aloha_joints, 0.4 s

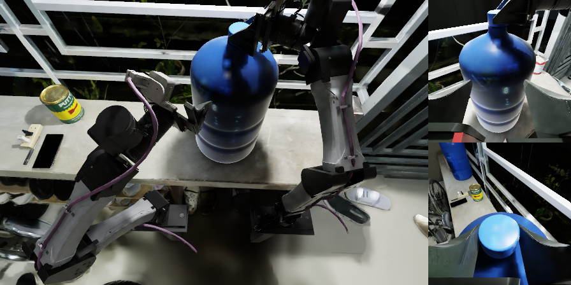R joints 13 90 120 -32 -49 1, 347 -21 525, 48 88 -2, 88 -48 -4, 57. L joints -41 38 68 -22 -5 0, 190 85 466, 80 -58 14, -59 -81 0, 87. Camera -163 34 870, 49 0 -87, 2 -100 2
[-0.718, 0.661, 1.192, -0.384, -0.094, 0.008, 0.99, 0.226, 1.564, 2.093, -0.564, -0.849, 0.012, 0.66]

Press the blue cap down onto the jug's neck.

[-0.718, 0.661, 1.192, -0.384, -0.094, 0.008, 1.00, 0.241, 1.566, 2.108, -0.558, -0.823, 0.014, 0.44]
